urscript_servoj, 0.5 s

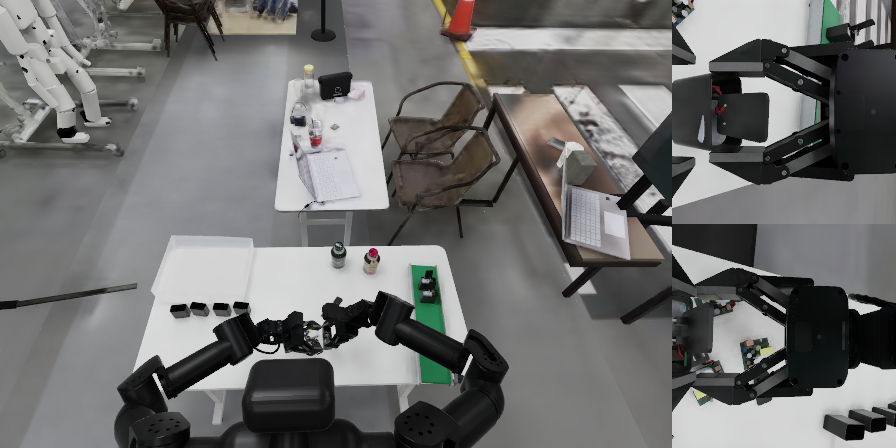R joints -51 -52 73 -112 -26 34 48, 387 -74 140, -5 62 -78, 100 7 0, 56. L joints -35 38 -66 -99 29 18 -32, 387 -50 114, 5 -86 -51, -100 -6 0, 69. Camera -62 -56 1307, 62 -4 -78, -3 -100 3
servoj([-0.8947, -0.9109, 1.2699, -1.9463, -0.4587, 0.5948, 0.8324]) # right
rq_move(122) # right
servoj([-0.6024, 0.6588, -1.1465, -1.7297, 0.5134, 0.3226, -0.5669]) # left
rq_move(90) # left

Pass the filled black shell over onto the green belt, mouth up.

servoj([-0.8308, -1.0737, 1.1930, -1.9791, -0.5824, 0.6091, 0.7077]) # right
rq_move(219) # right
servoj([-0.5174, 0.8163, -1.0675, -1.8661, 0.6052, 0.3594, -0.4087]) # left
rq_move(87) # left
